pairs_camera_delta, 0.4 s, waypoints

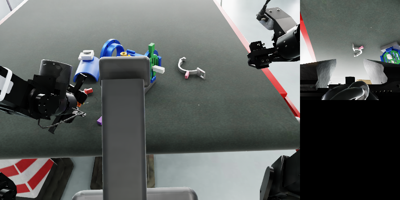R 277 -97 565, -17 17 97, -95 21 -21, 59. L -210 13 662, 2 3 100, -51 86 -2, 14. Camera 507, -1 -75 -66

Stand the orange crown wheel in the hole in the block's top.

R: position x=+0 y=+0 z=+0 rotation rx=-0.1 ry=+0.0 rz=+0.1 grip=+1 | L: position x=+14 y=-19 z=+10 rotation rx=-3.1 ry=+4.7 rz=-29.9 grip=-14
